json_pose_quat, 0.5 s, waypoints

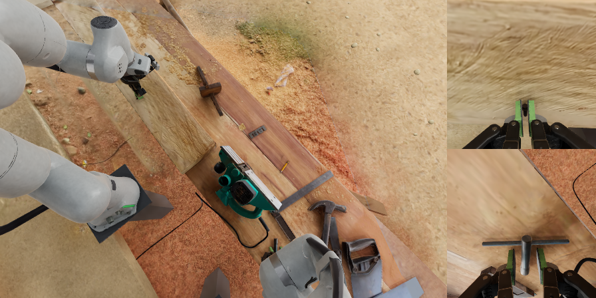R 325 -238 16, 19 21 -96, -74 67 0, 32. L 300 594 77, -10 0 -99, 5 -100 -1, 10. Camera 262 -10 878, 19 22 -96, 76 -64 0
{"right": {"position": [0.325, -0.238, 0.016], "rotation": [0.133, -0.403, 0.904, 0.059], "gripper": 0.032}, "left": {"position": [0.300, 0.594, 0.077], "rotation": [0.002, -0.998, -0.026, 0.052], "gripper": 0.010}}

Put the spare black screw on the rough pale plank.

{"right": {"position": [0.325, -0.238, 0.017], "rotation": [0.136, -0.399, 0.905, 0.060]}, "left": {"position": [0.297, 0.592, 0.078], "rotation": [0.000, -0.998, -0.031, 0.055], "gripper": 0.000}}
